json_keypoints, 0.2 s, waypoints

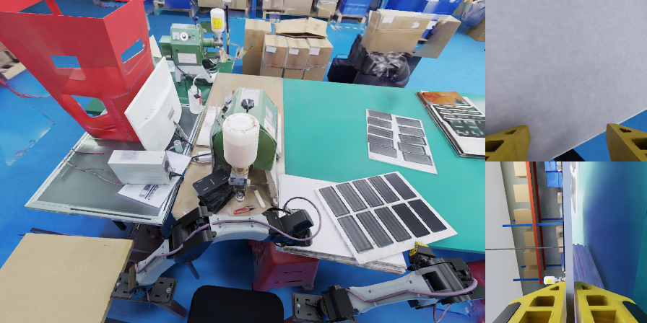R 245 -690 54, 99 -13 -3, -3 0 -100, 5. L 210 -227 73, 22 -54 -81, -13 -84 52, 53. Camera -127 -16 888, 65 4 -76, 10 -99 3
{"right": {"points": [126.1, -675.2, 58.1, 245.5, -690.5, 66.5, 244.6, -690.4, 41.6]}, "left": {"points": [183.3, -162.8, 170.4, 205.1, -258.4, 92.0, 214.8, -196.6, 53.7]}}

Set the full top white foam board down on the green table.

{"right": {"points": [126.1, -675.4, 65.4, 245.4, -690.8, 71.0, 244.7, -690.4, 51.1]}, "left": {"points": [182.5, -155.1, 150.1, 201.8, -244.7, 64.4, 210.4, -180.0, 30.3]}}
